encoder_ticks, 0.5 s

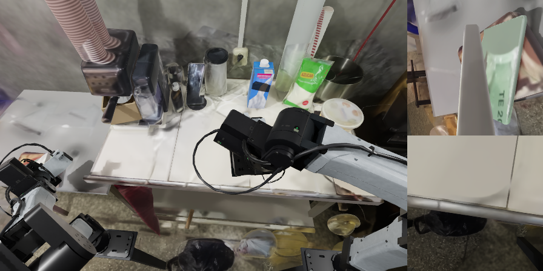R joints 66 95 99 -80 20 54, 191 -73 385, 41 7 -91, 16 -99 -1, 63. L joints 56 55 17 5 8 83, 186 597 251, 58 62 -54, -20 -53 -82, 7. Camera -77 -1 868, 58 9 -81, 9 -99 -4
2801,3125,3178,1135,2280,2665,63,2689,2675,2243,2105,2139,2989,7

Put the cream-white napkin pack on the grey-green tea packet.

2801,3125,3178,1135,2280,2665,62,2879,2918,2294,2245,2409,3073,2
